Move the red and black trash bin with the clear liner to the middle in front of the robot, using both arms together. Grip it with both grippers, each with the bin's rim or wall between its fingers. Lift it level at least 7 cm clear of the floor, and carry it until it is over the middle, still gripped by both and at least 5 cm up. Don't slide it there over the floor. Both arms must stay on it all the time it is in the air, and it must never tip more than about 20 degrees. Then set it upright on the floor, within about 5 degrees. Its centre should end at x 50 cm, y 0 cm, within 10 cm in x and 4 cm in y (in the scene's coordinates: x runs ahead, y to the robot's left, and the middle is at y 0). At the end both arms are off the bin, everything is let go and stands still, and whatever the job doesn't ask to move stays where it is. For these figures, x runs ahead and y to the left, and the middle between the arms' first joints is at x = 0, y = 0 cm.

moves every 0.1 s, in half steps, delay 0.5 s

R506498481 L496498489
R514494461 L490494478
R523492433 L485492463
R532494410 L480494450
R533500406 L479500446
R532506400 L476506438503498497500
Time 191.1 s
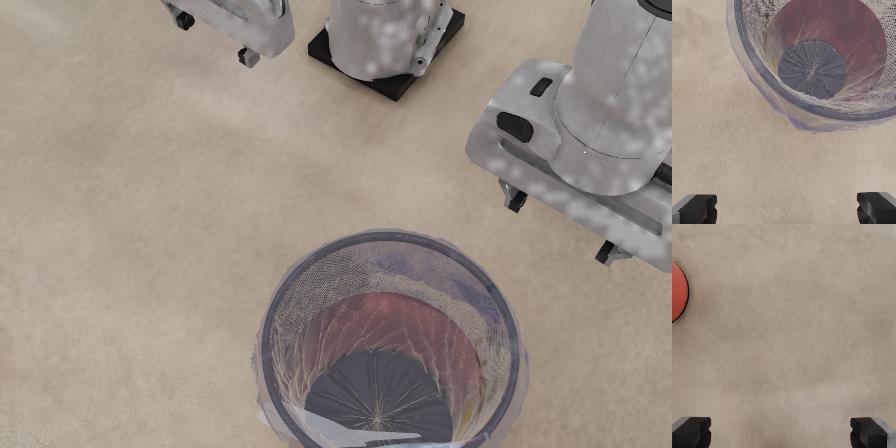C559 R466648398501600502420500560078e532559489 L548645335500600499421500561078e617559428

R531510396502502495500 L477510434
R532510391 L475510430
R525510415501504496500 L483512445
R527510414501504496500 L482512443
R529510409501504496500 L482514443
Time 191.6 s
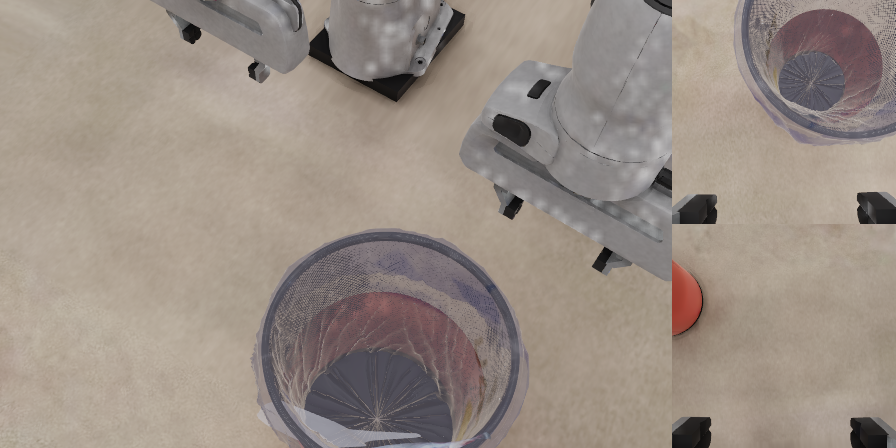C559 R470645387499600500419499558078e529557485 L545642330498600498420500560078e615558424

R535510401501504496500 L482512436503502497500
R530510417501504496500 L487512445
R531514413502504495500 L485516444
R529516409502504495500 L483518440
R532516400501504496500 L479520435501502497500
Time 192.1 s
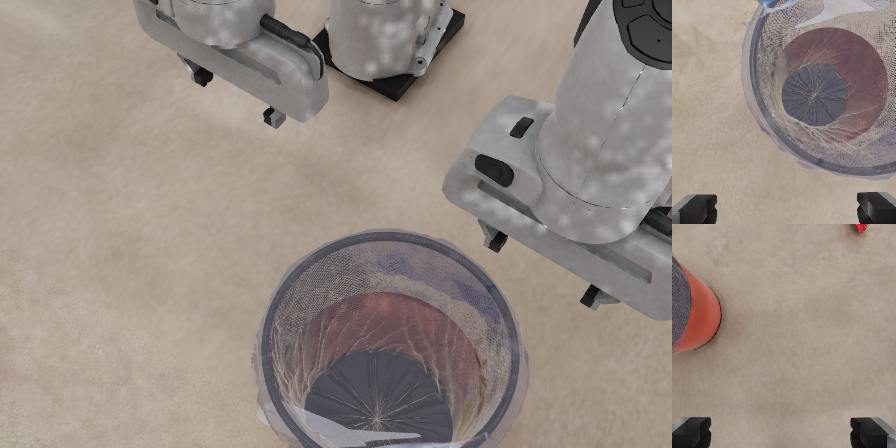C559 R474645372498600500418499558078e523554474 L541642322498600499419499559078e609555416

R528516418501504496500 L485518446
R527520414501504496500 L483522445
R528522412 L483524445
R529520407 L482524443501502497500
R525520419 L486522448
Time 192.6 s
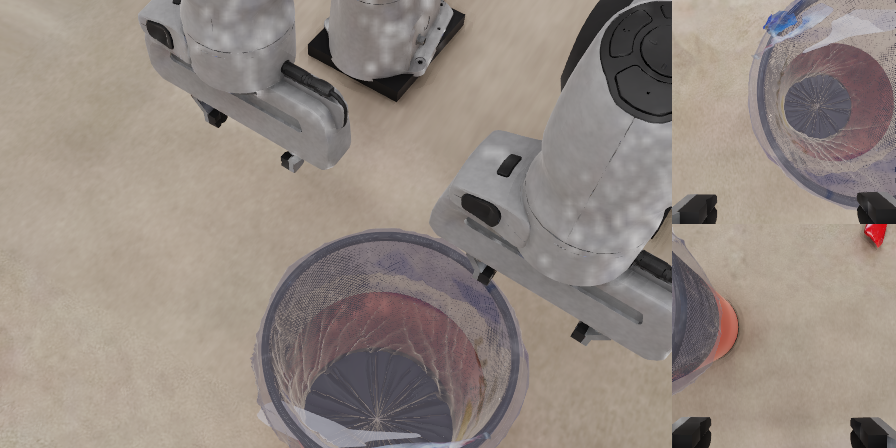C559 R479644358498600500418499557078e519553464 L538643314498600500419499558078e604553408

R521520427 L487522452
R516520437 L489522457
R512518445 L490520461
R511516452 L492518467
R509516459 L494516470
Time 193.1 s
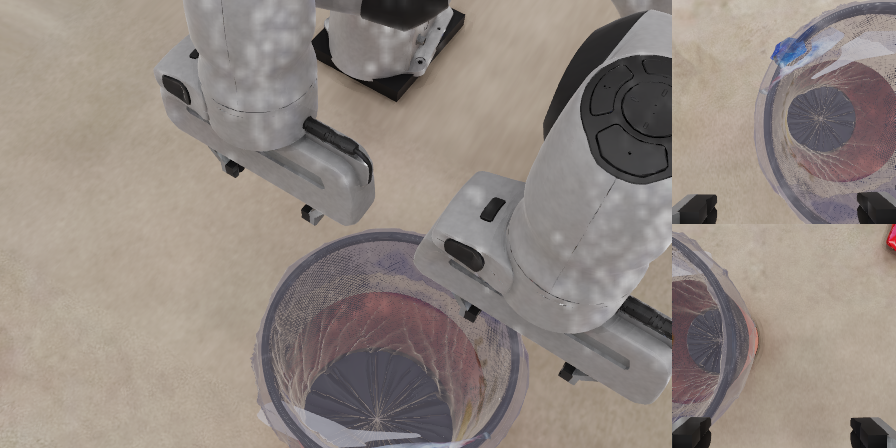C559 R484646345500600499418501558078e514553454 L535645307498600500418499558078e599553401

R507514466 L495514474
R506514470 L496514476
R505514471504502505500 L496514476
R505514471504502505500 L496516476
R505514471 L496516476
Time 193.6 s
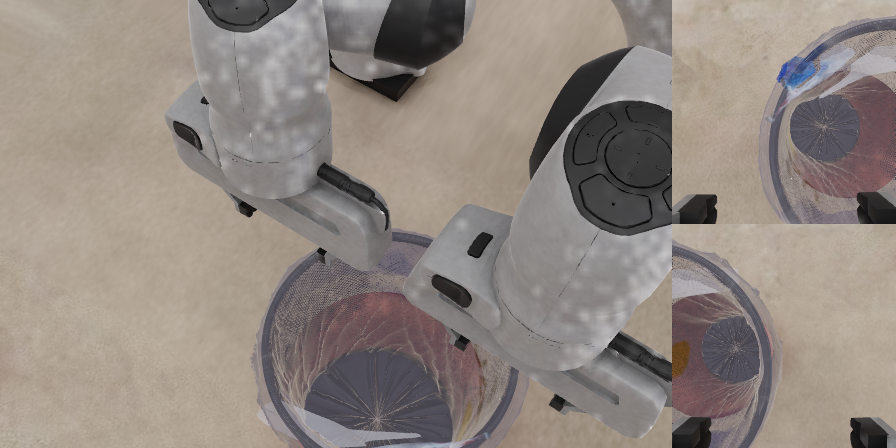C559 R487647336502600499419502558078e511554447 L533647303499600500418499557078e595553396

R505514477 L498516477
R502512482 L500514481
R502512487 L500512483
R500510489 L501510485
R501510491 L501510485
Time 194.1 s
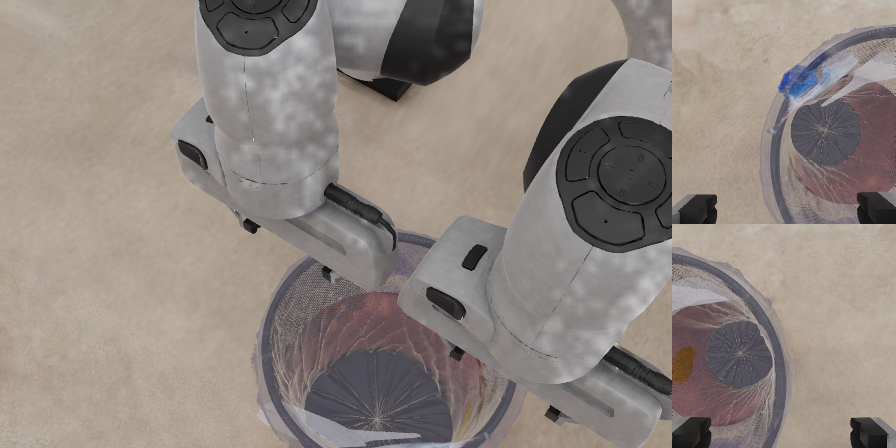C559 R488648333502600499418502558078e510555444 L532648301499600500418499557078e594553395

R501510491 L500510487
R502510493 L499508492
R502508495 L499504496
R499504498
hold
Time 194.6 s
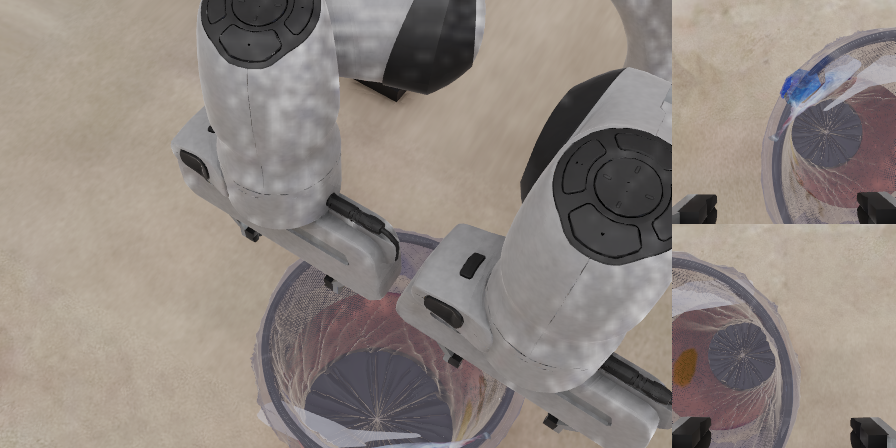C559 R488648332501600499419502558078e509556442 L532648299499600500419499558078e593553393

R499496503 L501496502
R499496503
R499496503
R499498503 L503498503
R499498504 L503498503
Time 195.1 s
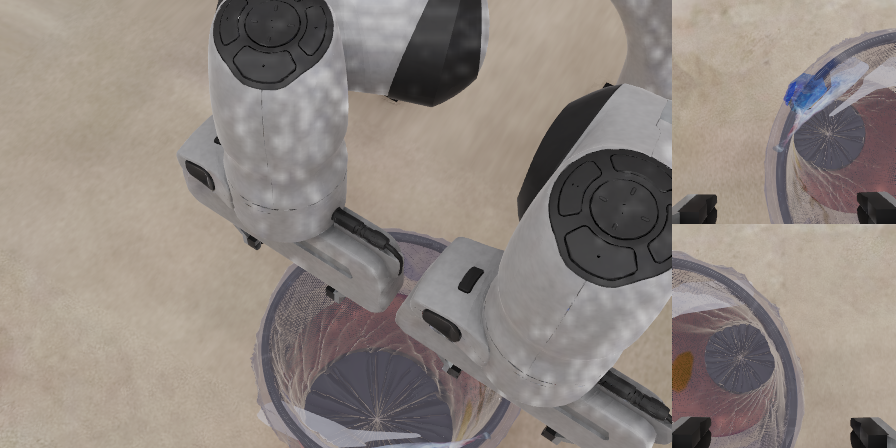C559 R489650330500600500419500559078e509556440 L532650298499600501419499559078e592554392

R499498504 L503498503
R499498504 L501498504
R499498503 L501498504
R499498503 L501498504
R499498503 L501498504
R499498503 L501498504
R499498503 L501498504
R499498503 L501498504
R499498503 L501498504
R499498503
R497520503 L501522502
R497544503 L500544500
R494574502500500500488 L499574498500498500488
R491598499497500499488 L495598493500498500488
R492598494497500499489 L494596489500498500489
R490586491 L493588487502498499495
R492558490497502499483 L493560487500498500483
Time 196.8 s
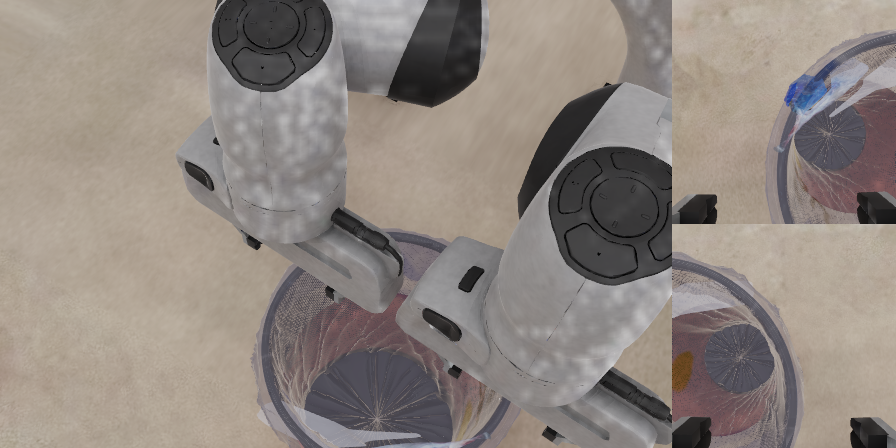C559 R489650331500600501419499558078e508557439 L532650298499600500419499559078e592554391

R494534489 L493536487
R495520491498502501484 L493520487500498500484
R495514491 L494512489
R495512491498500501486 L494512489500498500485
R497514492 L494512489
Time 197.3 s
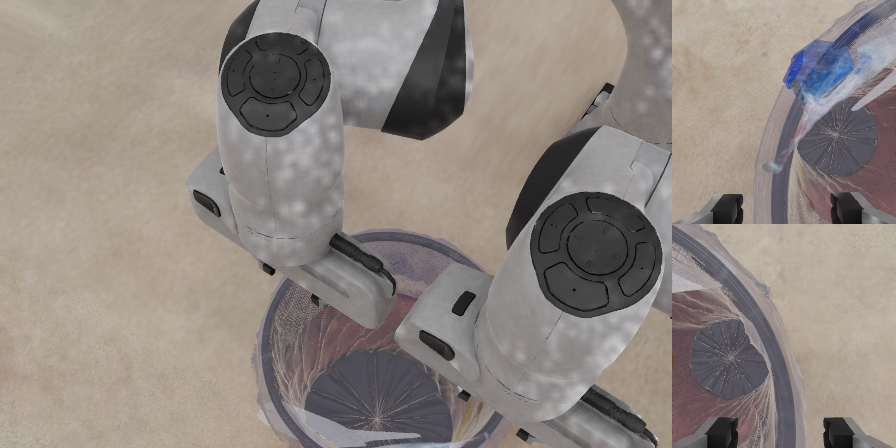C559 R488663332500600501419499558051e506558436 L533663299500600501419500559051e589555387

R498512494497500499489 L495512491500498500487
R499510496 L495510493
R499506498500500500491 L495504493500498500489
L498500494
R500498500500500500493 L499498496500498500494
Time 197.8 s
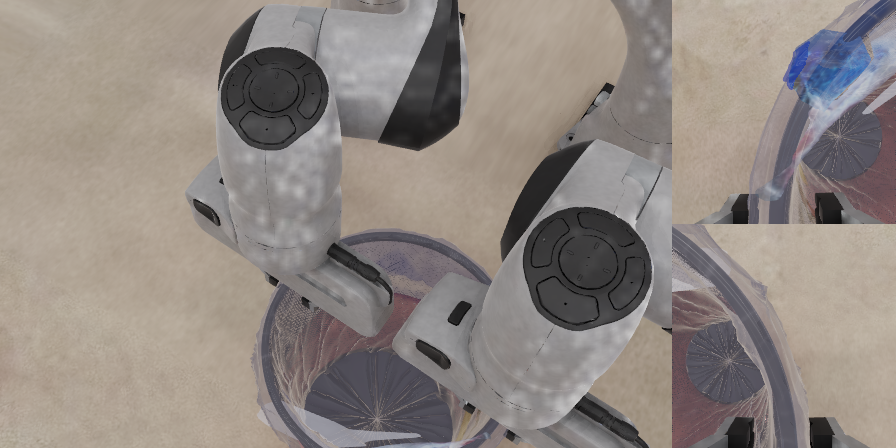C559 R488665331500600501419500559021e506558435 L532665298500600500419500559019e588555385

hold
R502498499500500500491 L499498503500500500491
R502498499500500500491 L499498504500500500492
R502498499500500500491 L499498504500500500493
L499498504500500500493
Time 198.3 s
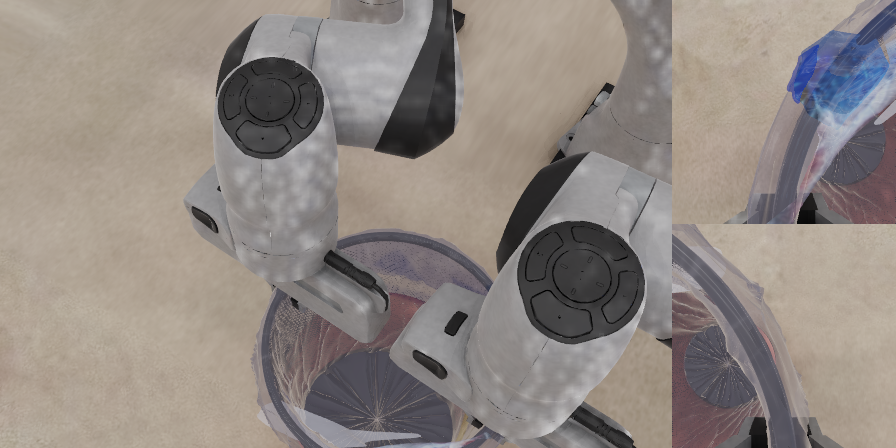C559 R487666331500600500419500559009e505559434 L532666297500600500419500558008e587555384

hold
R502482499 L499484504
R502468499 L499468504
R502430499 L499432504
R503396501 L499396504
R506370504 L502370506
R509360507 L503360508
R513382512 L503380509
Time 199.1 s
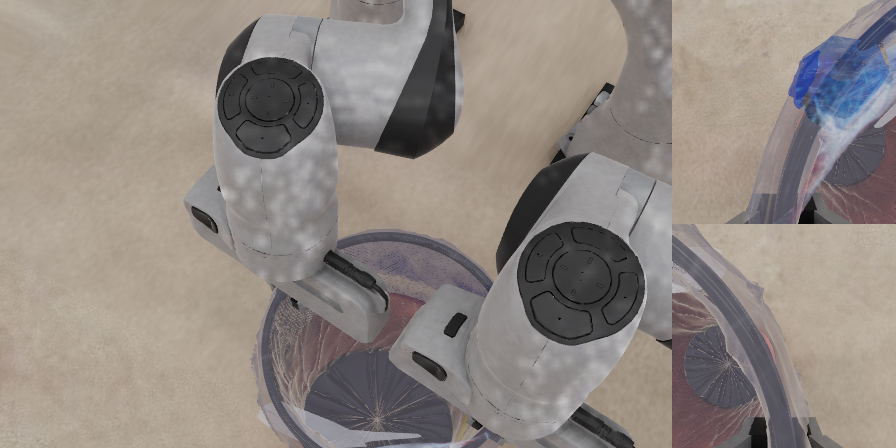C559 R487666330500600500419500559009e505559434 L532666297500600500419500558007e588555385

R516408516 L505406509
R516446516502498493492 L505442507
R515472514504498492492 L505470507
R515486512504496492492 L504486505
R515492512504496492492 L504490505
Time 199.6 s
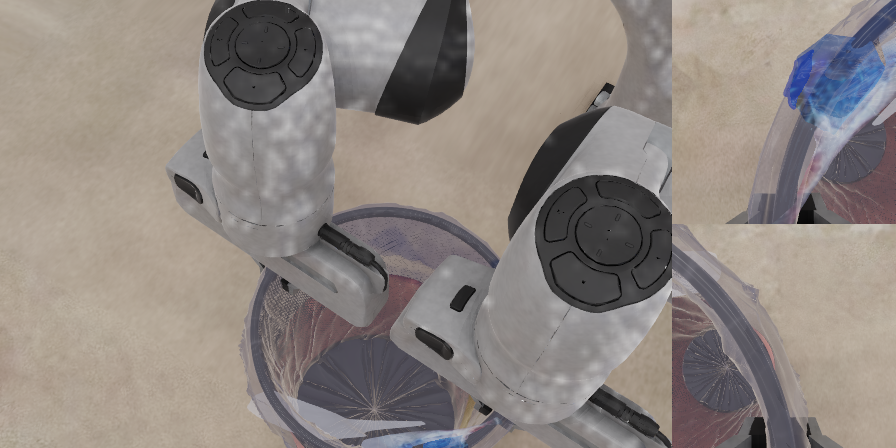C559 R485648329497600499420498559009e507557439 L531648296500600500419499558007e591554390

R514490510504496492492 L504488505
R514490510503496490492 L503488503
R513490508502496493492 L503488503
R513490506500496494492 L502488499
R510492505 L500490500
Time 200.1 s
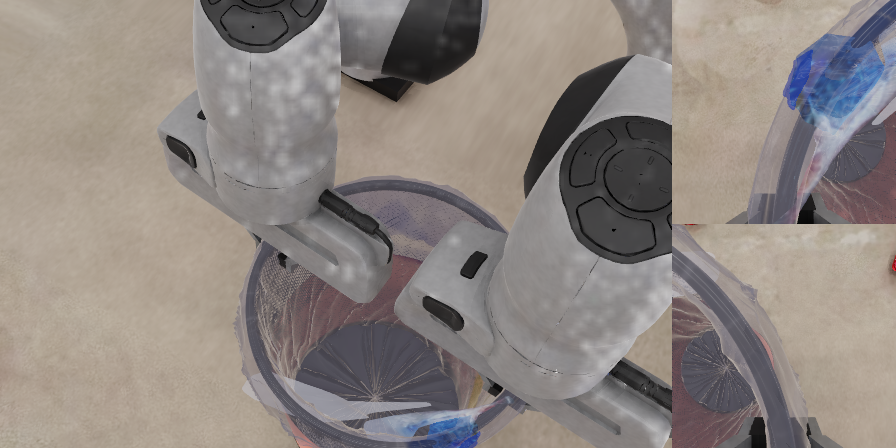C559 R485642329497600499420498560009e509556442 L531642297499600500419499558007e593553393

R508494506 L497492499
R506498504 L497498499
R503500503 L496500499
R503502503 L496504501
R503504501 L496504501
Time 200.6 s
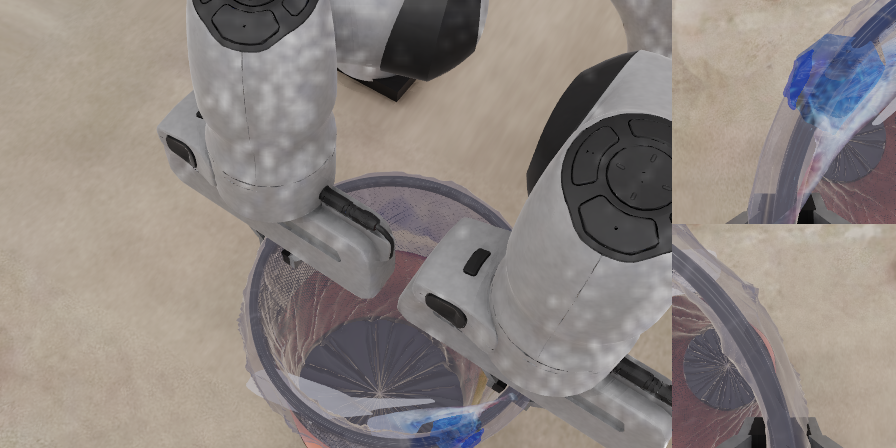C559 R487641330500600500419500559009e509556442 L532641297500600501419500558007e594553393

R503504501 L496504501
R486504514 L481504511
R468504524 L463504521
R444502541 L439504538
R427502551 L421504551
R433502549 L426504547
R431504552 L424506548
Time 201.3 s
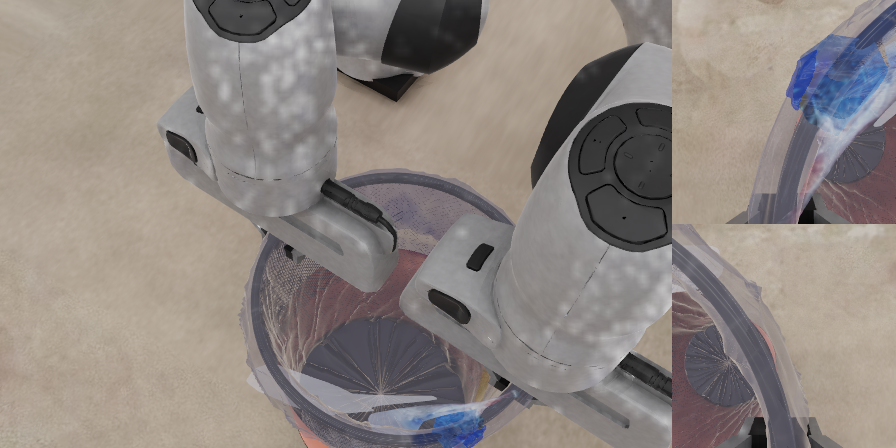C559 R487641330500600500419500558009e509555444 L532640297500600500418500558007e594553394

R431506552 L424508548
R427508551 L419510548
R430530548 L422532542
R434552542 L426556537
R444566534 L433572528
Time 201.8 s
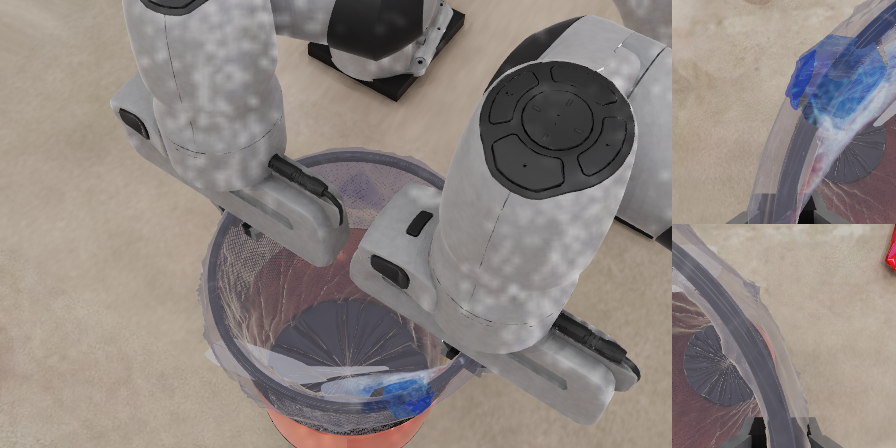C559 R476641338501600501419500558009e509555447 L521640305500600499418501558007e592553395

R464586523 L453592517
R479598512 L470604506
R489596500 L483600500
R493588492 L490592497
R492572490 L492574496
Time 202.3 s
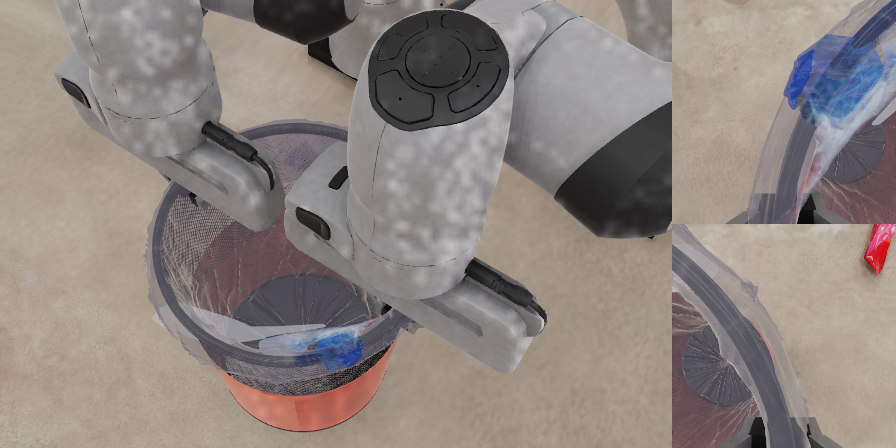C559 R463645347501600501419501559009e509554449 L509644314501600499418501558007e590554394

R492558488 L492558496
R492544488 L492544496
R492534488 L492536496
R493528487 L494530496
R493526487 L494528496
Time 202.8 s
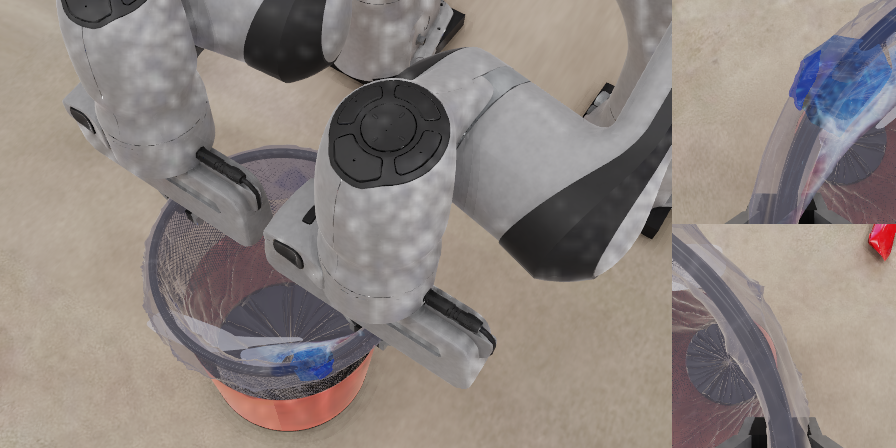C559 R462660350502600501419501559009e506555447 L506659316501600500419500558008e584555389

R493526487 L495526498
R493526487 L495526498
R493524487 L495526498
R493522487 L495524498
R493520487 L494522496
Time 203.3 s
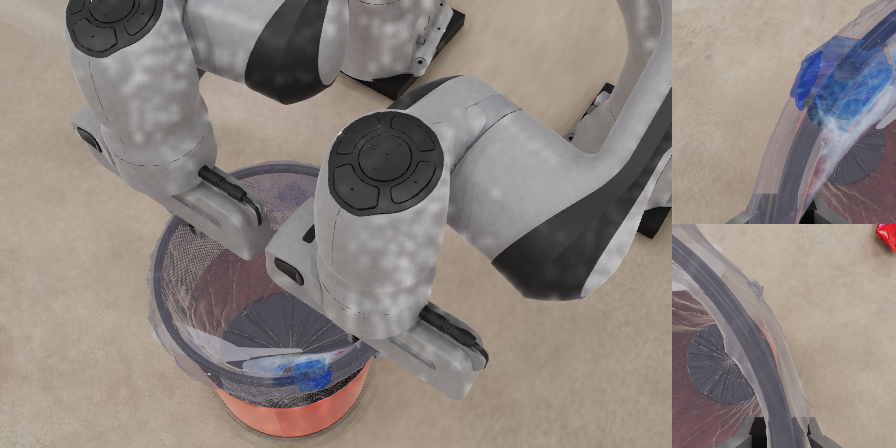C559 R461664350502600500419502559009e504556444 L506664316500600500419500558008e582556387

R493520487 L494520496
R493518487499498504515 L494518496501500502516
R494516489499498504515 L495516498501500502516
R494508489499498504534 L495510498501500502535
R490502491499498504520 L500504500502502499518
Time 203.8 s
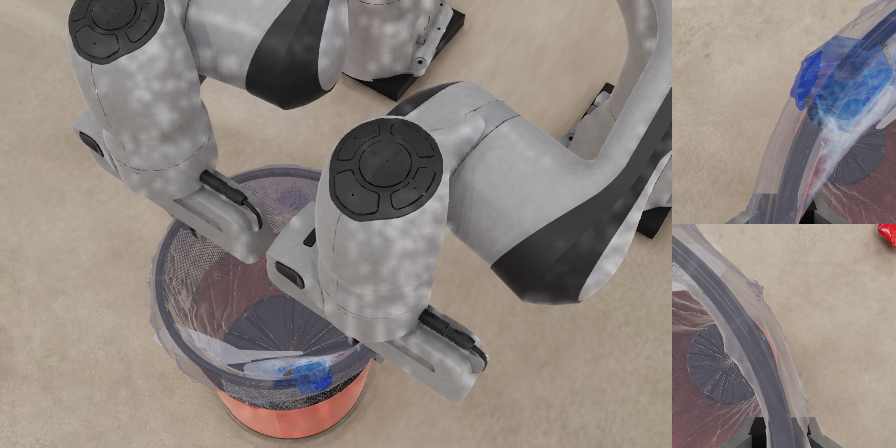C559 R461665350503600500420502559009e504556443 L506665316500600500419500558008e582556386

R487480492499500504532 L503480501502504499530
R485456493499500504518 L504456499502504499518
R482422498499500504528 L511422500504502499527
R483392506499500504514 L521394505503502497514
R480384516499500504510 L534382507503502497509
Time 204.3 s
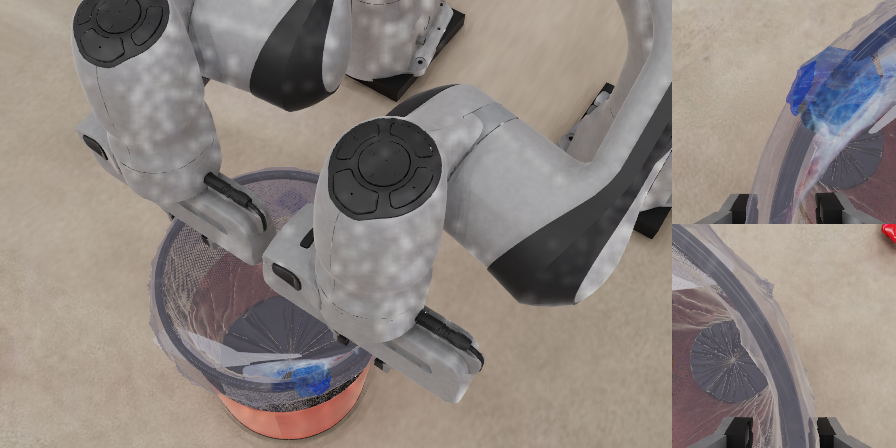C559 R463666349503600500419502558045e504556444 L504666315499600499418500557044e582556386

R479386524 L544382510
R477410525 L546408509
R474436524 L546432509506504498500
R476466515 L537464508506504498500
R477486508 L530484506508506499500
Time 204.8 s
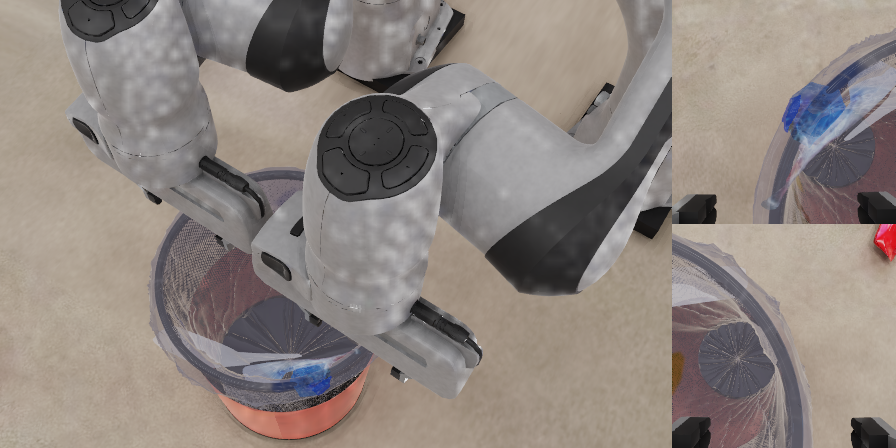C559 R462654349502600501418501558079e507555447 L503654314499600498418500557078e584555389

R477496502 L525496504508506499500
R479500501 L523500505508506499500
R481500500 L521498505508506499500
R484500497 L521498505508508499500
R492500494 L518498504506506500500
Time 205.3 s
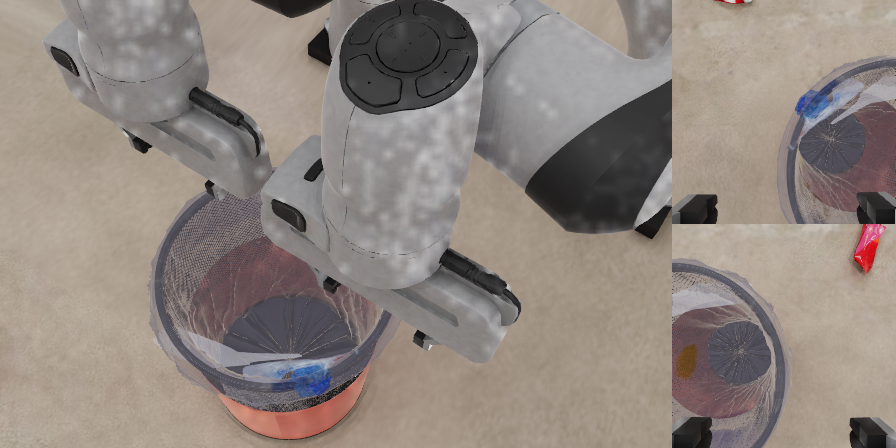C559 R462642352500600500418500557078e511553455 L507641314499600497417501556077e590553395

R497502492 L513496506505504502500
R500504494 L506494506
R501504496 L503496508
R501504496 L500498506
L502502506
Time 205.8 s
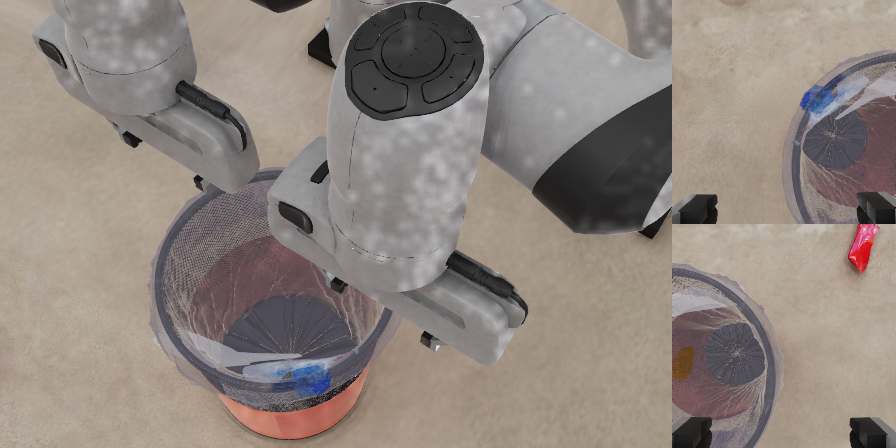C559 R459641353500600500419500558078e511553455 L509642314501600499418501557077e590553395

L501504504
L501504504
hold
hold
hold
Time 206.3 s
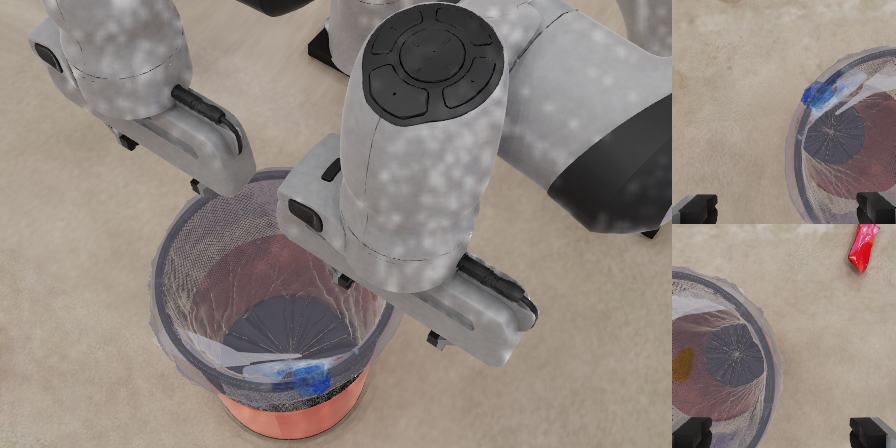C559 R459642353501600500419500558078e511553454 L509641315499600501419499558077e591553395

hold
hold
hold
hold
hold
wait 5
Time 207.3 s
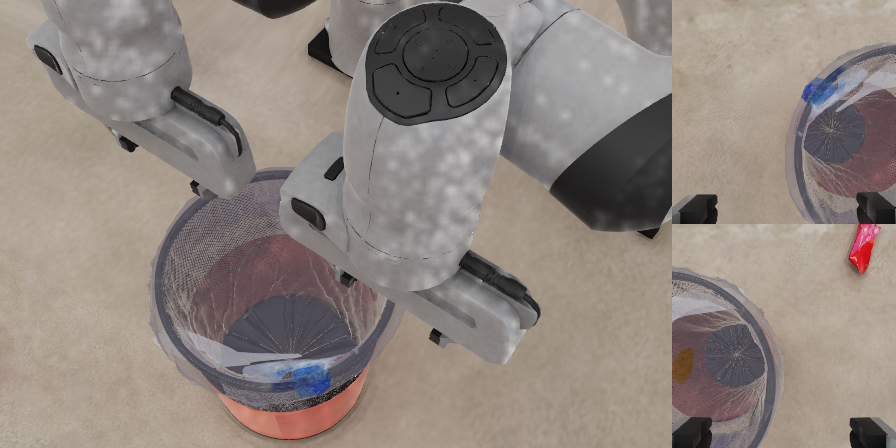C559 R459642352501600500419500558078e510553454 L510641315499600501419499558077e591553396

hold
hold
hold
hold
hold
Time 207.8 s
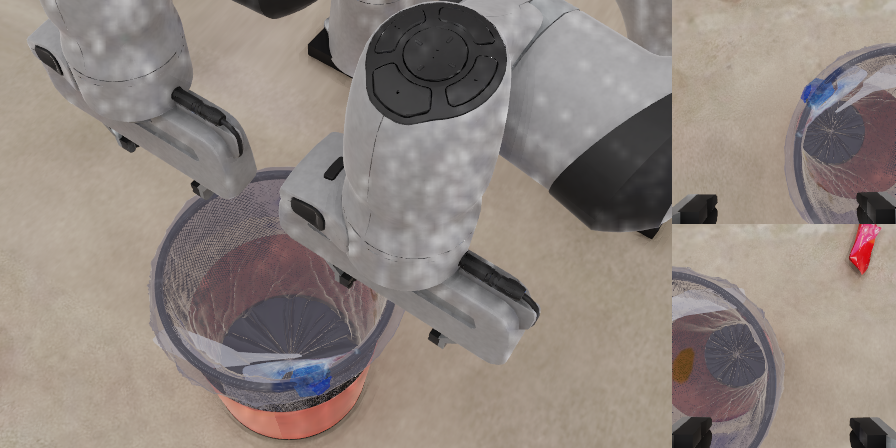C559 R459642352501600500419500558078e510553454 L510641315499600500419499558077e591553396

hold
hold
hold
hold
hold
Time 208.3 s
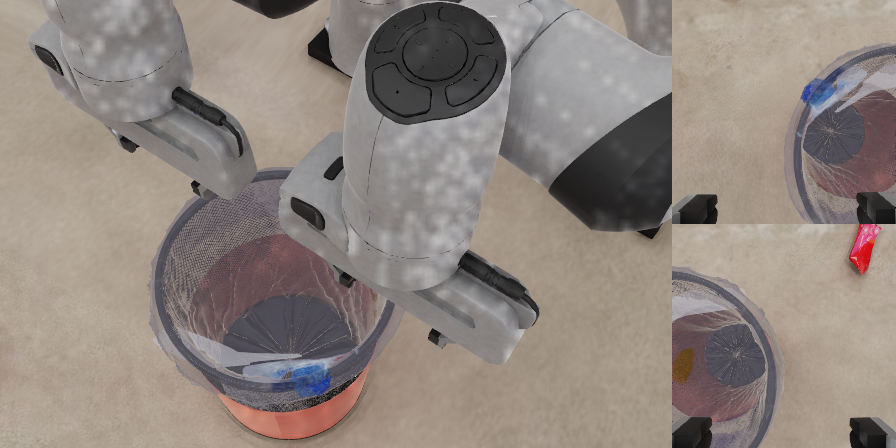C559 R459642352501600500419500558078e510553454 L510641315499600500419499558077e591553396

done
